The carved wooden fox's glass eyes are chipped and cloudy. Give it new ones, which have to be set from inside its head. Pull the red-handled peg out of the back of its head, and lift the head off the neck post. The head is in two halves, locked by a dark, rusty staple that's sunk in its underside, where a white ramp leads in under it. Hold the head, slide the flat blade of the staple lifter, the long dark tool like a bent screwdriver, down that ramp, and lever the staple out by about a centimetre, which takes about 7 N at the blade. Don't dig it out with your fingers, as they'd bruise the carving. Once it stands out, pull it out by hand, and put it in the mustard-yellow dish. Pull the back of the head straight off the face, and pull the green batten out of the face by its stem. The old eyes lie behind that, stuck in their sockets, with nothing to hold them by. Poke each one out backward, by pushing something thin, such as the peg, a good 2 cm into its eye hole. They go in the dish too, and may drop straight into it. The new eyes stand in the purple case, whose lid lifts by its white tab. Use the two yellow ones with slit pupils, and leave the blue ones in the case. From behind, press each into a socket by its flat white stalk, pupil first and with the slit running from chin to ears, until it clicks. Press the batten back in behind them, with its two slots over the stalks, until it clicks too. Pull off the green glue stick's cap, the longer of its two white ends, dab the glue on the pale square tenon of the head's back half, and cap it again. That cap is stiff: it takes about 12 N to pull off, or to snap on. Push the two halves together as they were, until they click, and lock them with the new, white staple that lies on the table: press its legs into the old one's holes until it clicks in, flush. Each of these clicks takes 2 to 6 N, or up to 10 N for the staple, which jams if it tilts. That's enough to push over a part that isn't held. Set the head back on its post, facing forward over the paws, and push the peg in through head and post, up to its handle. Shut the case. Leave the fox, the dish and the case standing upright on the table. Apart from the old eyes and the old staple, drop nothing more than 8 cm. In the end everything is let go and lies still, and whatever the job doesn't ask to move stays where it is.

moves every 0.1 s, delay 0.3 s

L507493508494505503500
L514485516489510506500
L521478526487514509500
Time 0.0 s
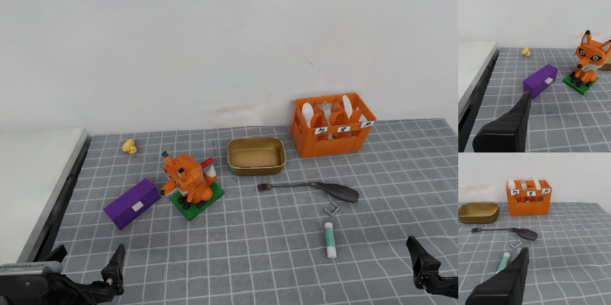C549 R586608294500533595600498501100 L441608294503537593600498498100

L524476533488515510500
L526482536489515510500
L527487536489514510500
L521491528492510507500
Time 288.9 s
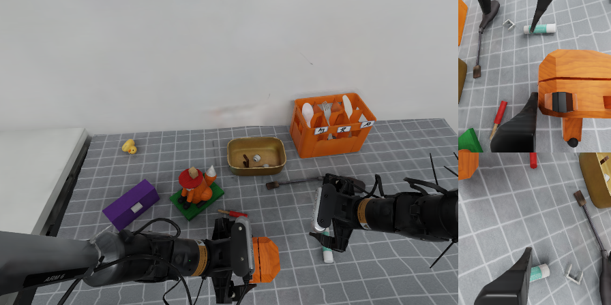C549 R548637322462582544529466589089 L508632294564574519501525403082

R522509513488518492490
R521510507486517492493
R520510501484516493491
R521510499483516494493
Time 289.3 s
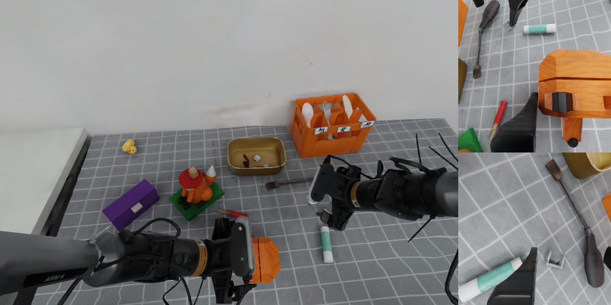C549 R556638331482587545546467583077 L508632294564574519501525403082

R520509496482514495493
R518508493481514497500
R514507490480513499500
R511507488480512500500
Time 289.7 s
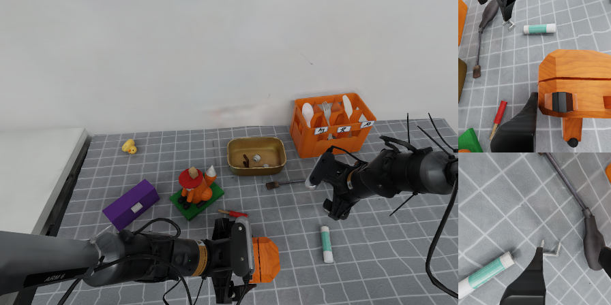C549 R563639333496595532560476577064 L508633294564574519501525403082

R507510489483509501500
R503512490487506502500
R501513492489504502500
R501512493491503502500
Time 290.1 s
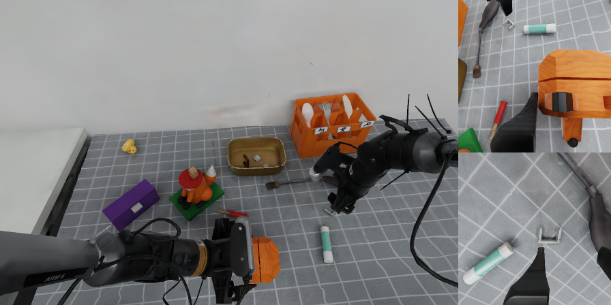C549 R566640331500599516569488571063 L508633294564574519501525403082

R501512494491503502500
R501510494492502501500
R500507495494501501500
R500505495496500501500
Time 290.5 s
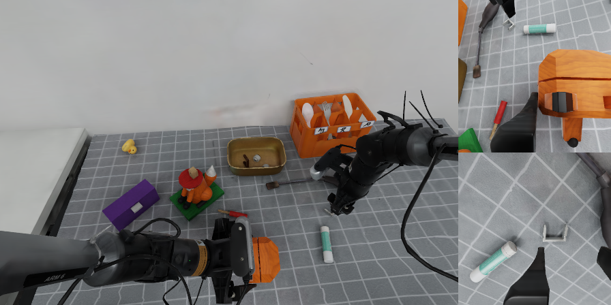C549 R566643330498600507573497568063 L508633294564574519501525403082

R500504496497500501500
R500504496
R500504496
R500504496
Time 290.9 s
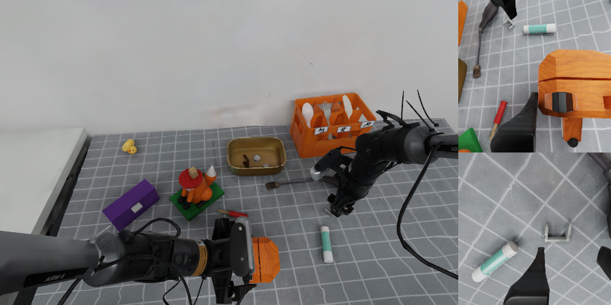C549 R567644330497600504574499567063 L508633294564574519501525403082

R500503497
R500502498
hold
hold
